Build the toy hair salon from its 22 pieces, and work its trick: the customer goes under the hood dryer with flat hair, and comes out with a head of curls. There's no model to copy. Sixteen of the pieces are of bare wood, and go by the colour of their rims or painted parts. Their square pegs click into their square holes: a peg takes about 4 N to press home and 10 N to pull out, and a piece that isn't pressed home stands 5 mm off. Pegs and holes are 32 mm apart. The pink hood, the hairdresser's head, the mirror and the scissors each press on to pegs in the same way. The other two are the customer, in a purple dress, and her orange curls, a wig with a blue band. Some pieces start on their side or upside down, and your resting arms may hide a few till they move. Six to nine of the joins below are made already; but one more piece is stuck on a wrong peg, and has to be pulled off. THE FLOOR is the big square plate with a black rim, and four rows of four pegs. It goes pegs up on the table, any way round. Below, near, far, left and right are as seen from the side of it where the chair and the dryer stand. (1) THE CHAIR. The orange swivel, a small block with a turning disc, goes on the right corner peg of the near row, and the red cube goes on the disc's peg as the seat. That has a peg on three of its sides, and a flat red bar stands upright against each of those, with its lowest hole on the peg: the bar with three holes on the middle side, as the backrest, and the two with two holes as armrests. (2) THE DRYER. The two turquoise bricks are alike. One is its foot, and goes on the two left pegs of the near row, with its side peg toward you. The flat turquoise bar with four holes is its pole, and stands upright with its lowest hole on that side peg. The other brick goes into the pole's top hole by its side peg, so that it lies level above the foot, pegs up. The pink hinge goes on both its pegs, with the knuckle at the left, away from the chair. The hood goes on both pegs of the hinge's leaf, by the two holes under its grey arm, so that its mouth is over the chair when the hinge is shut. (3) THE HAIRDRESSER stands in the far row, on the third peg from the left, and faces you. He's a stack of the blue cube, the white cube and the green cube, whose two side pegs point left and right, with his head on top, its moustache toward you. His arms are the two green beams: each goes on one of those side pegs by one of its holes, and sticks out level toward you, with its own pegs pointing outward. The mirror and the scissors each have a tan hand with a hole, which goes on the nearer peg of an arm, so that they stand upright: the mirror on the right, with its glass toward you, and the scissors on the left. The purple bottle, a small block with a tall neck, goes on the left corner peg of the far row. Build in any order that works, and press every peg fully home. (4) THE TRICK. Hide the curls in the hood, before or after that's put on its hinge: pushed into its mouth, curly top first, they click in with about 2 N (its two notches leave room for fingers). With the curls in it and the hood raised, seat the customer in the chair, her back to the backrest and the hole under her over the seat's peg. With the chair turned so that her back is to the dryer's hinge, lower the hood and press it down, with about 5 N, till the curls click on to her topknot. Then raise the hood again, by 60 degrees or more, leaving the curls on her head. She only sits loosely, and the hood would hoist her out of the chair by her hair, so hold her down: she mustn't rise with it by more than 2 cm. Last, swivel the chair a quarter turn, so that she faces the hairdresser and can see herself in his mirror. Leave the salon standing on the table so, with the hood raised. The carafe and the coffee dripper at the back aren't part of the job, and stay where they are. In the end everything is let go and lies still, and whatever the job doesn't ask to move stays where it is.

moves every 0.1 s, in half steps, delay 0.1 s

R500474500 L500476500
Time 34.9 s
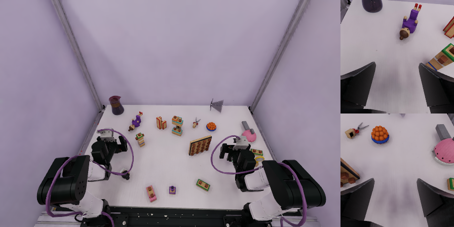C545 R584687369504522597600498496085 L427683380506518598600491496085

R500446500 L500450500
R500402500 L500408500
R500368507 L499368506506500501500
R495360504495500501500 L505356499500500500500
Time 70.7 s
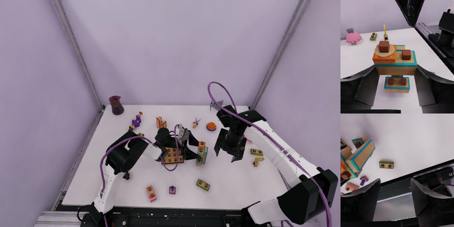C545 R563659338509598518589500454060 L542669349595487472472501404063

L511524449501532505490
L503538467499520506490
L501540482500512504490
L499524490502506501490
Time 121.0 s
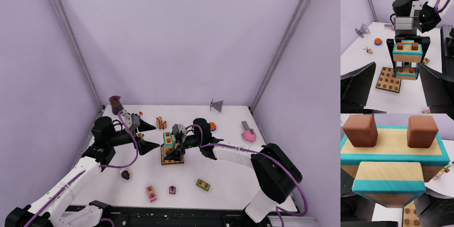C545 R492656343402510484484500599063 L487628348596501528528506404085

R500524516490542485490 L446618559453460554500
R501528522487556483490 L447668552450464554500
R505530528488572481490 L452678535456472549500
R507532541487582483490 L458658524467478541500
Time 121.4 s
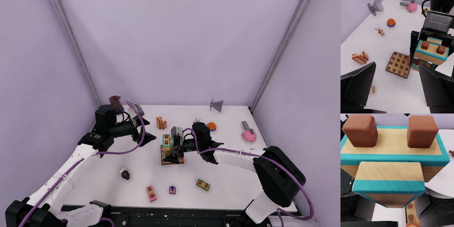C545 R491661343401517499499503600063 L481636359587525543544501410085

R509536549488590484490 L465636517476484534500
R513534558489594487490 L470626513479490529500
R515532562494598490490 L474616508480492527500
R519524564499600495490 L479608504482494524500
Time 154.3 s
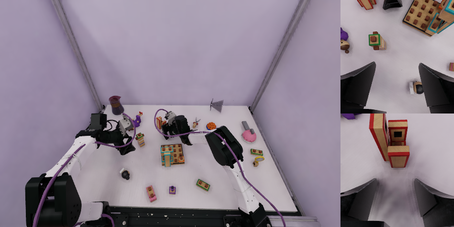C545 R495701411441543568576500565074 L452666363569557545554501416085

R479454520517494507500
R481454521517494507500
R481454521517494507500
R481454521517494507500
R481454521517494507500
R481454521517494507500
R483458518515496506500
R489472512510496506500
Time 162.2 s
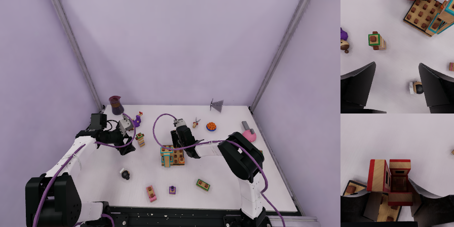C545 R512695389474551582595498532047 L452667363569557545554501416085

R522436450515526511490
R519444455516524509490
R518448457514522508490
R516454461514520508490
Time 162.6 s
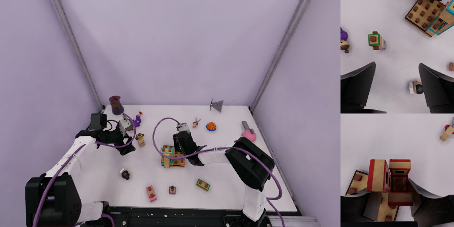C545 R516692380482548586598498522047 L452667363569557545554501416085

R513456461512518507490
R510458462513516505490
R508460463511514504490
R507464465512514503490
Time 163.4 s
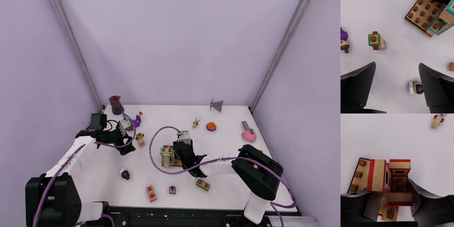C545 R516689368490544589599496513047 L452667363569557545554501416085

R497470466510508499490
R500474472509506501490
R497476473507504500490
R498478476507502500490
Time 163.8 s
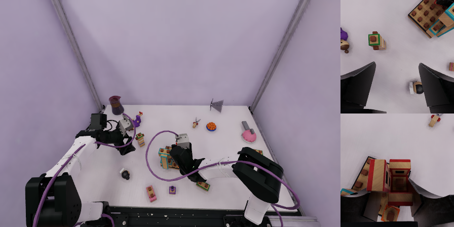C545 R515688364493541591599494510047 L452667363569557545554501416085

R496480475507502500490
R495480476
R494480478
R494480478505500499490
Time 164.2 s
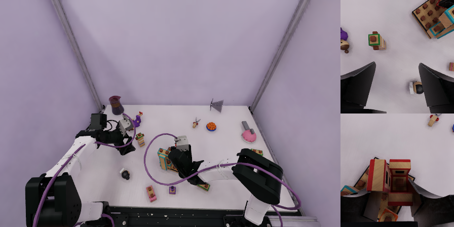C545 R514687362494539592599493509047 L452667363569557545554501416085

R495482476
R497482482
R499482486
R503482490
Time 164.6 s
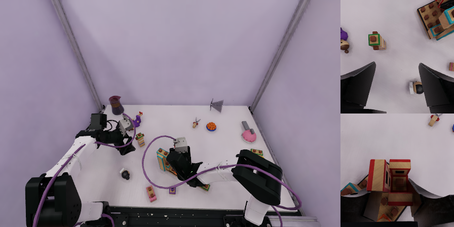C545 R513687360494539592599492510047 L452667363569557545554501416085

R502482492
R502482492
R502482492
R502482492
R502482492
R502482492
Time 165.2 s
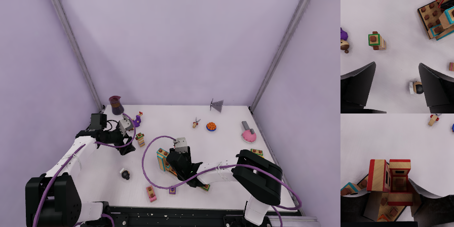C545 R513687360495539592599491510047 L452667363569557545554501416085

R501482494
R498482499
R499488502
R499496502
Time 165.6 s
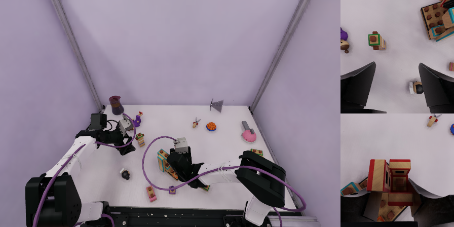C545 R514685359494538592599491510047 L452667363569557545554501416085

hold
hold
R513496501 L518496485498498503494
R530494501498500499490 L534494469495496509494
R547490499493490496490 L561492445496490511486
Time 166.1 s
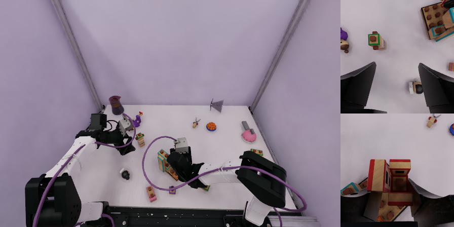C545 R514685358494538592599491510047 L452666362568558545554501416082

R554486503488482493490 L577492434495484516490
R546492501478462490490 L578512429497472512484
R533504498470446485490 L573524441502462508490
R518514489468428484490 L562544457506456501488
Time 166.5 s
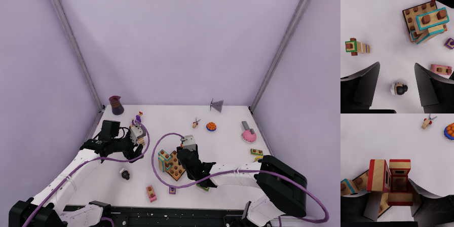C545 R522680358488541590598493517047 L467666348566562543552503415065

R510522483468416484490 L555550472510454494494
R505526475472410489490 L546544492514454487500
R501524470478406494490 L545538503516454479500
R496520467486408501490 L545524510519458474500
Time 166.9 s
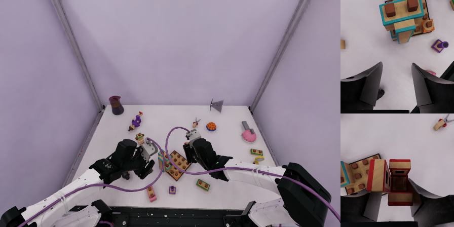C545 R527680359465553577589492546047 L477677335561563548560503420057

R491514467492410507490 L546514513520462470500
R487506467499414513490 L546504529519468472500
R486500469503420518490 L546496545519472474500
R487496470507428520490 L543490554516476479500
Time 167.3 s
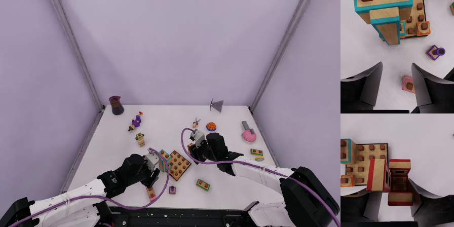C545 R530682357441556558569497572047 L483686332560557555567500426057

R485492473510434522490 L537492556513480485500
R485490478512442523490 L528482544514486487500
R486494480512448523490 L520478534513488489500
R487498483512454523490 L515474527512490491500
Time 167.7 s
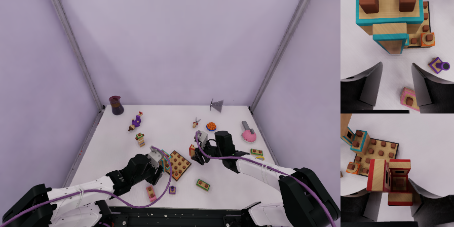C545 R531681355425549544550499587047 L486688336559554560572499430057

R487498486511460520490 L510476522509492492500
R488496489509468517490 L510482519508492493500
R489494491506476513490 L510482519508492493500
R490496494506482510490 L512482516508494493500
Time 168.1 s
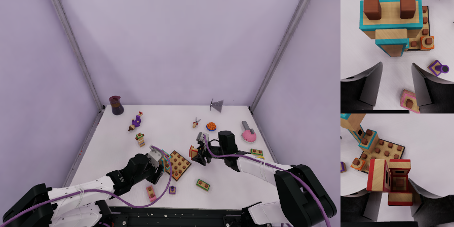C545 R530681353417543535539499592047 L487687337559553561572499431056

R493498496504486509490 L509484517507492495500
R494500499502488508490 L507484516507494495500
R495502497500490507490 L507486516507492495500
R497504498500490507490 L507486516507492495500
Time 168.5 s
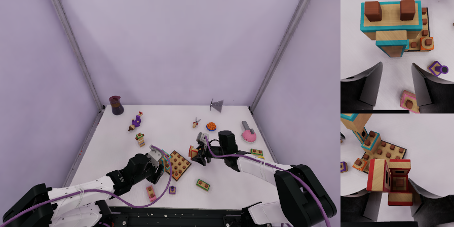C545 R530680353416541534536498593047 L487687337560552561572499431056

R497504498500490507490 L508486514507494495500
R497504498500490507490 L507486516507492495500
R497504498500490507490 L506486517506492497500
R497504498500490507490 L507486516506494497500
R498504496499492506490 L506486517506492497500
R496502495500492504490 L507486516506494497500
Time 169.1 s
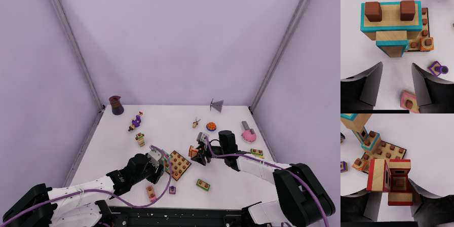C545 R530680353415541533535498593047 L487687337560552561572499431056

R496502495500492504490 L508486514506494497500
R496502495500492504490 L507486516506494497500
R496502495500492504490 L508486514506494497500
R496502495500494504490 L508486514506494497500
R496502495500494504490 L508486514506494497500
R496502495500494504490 L507486516506494497500
R496502495499494506490 L507486516506494497500
R496502495499494506490 L507486516506494497500
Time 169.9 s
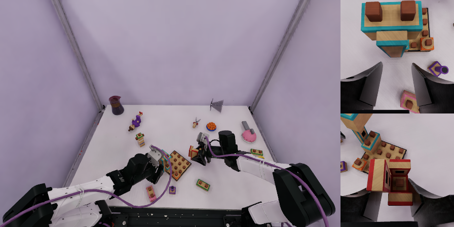C545 R530680353415540533535497594047 L487687337559552561572499431056

R498502496498494503490 L507486516506494497500
R498502496498494503490 L507486516506494497500
R499502497498494503490 L507486516506494497500
R499502497498496503490 L508486514507494495500
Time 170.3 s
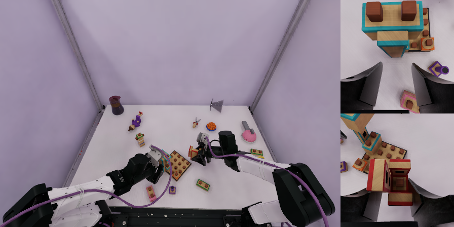C545 R529680353414540532534497594047 L487687337559552562573499431056

L506486513506494497500
L507486511505496496500
L506488510504496498500
L506488510504496498500
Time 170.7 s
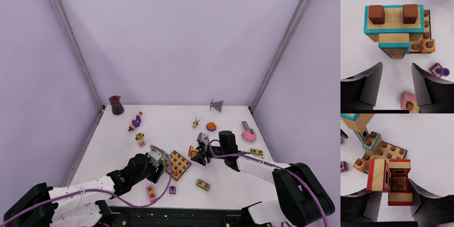C545 R530680353414539532534498594047 L487686338558551563573500432056

L513494514
L516498521
L516498521
L517492523505498496500
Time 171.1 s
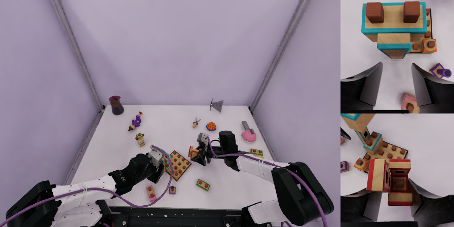C545 R529681353413539531533499594047 L487688338558553563574500432056

L520484525507498492500
L524482526507498492500
L523482525508498493500
L522482526508498493500
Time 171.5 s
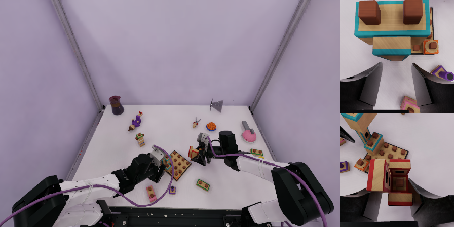C545 R529680353413538531533499595047 L488690340557553563574500432056

L523484527508498493500
L521484524506500494500
L518482522506500494500
L512478519506498494500
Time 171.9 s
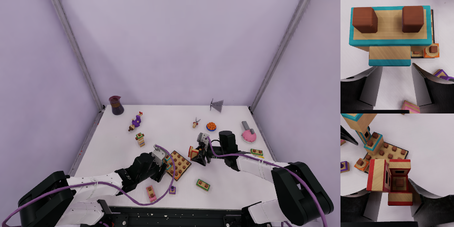C545 R529680353413538531533499595047 L490691341557553563574500432056

L511478518507498495500
L509480517507498495500
L509480517506498494500
L510482515505498496500
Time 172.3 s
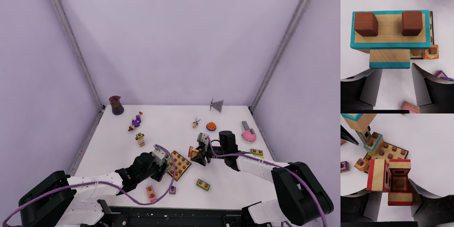C545 R529680353413538531533499595047 L490690341558552563574500432056

L508482514505498496500
L508482514505498496500
L508484514505498496500
L507484516505498496500
L508484514505498496500
L508484514505498496500
L508484514505498496500
L508484514505498496500
L508484514505498496500
L506484513
L505488512
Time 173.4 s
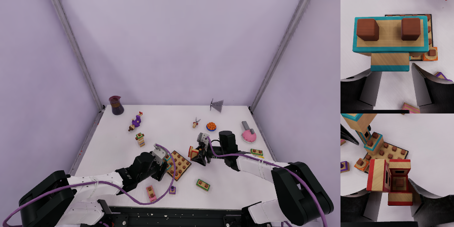C545 R529680353413538531533499595047 L491689342558551564574500432056

L500494507
L500498504
hold
L499500502502500501460
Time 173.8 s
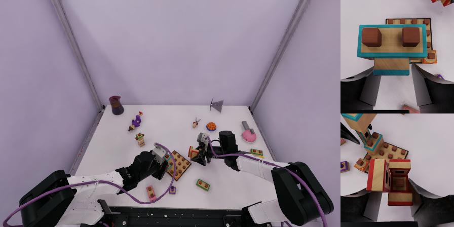C545 R529680353413538531533499595047 L492688343559549564574500433056

L499500502502500501460
L499500502500500500460
L499500502500500500470
L499500502500500500470
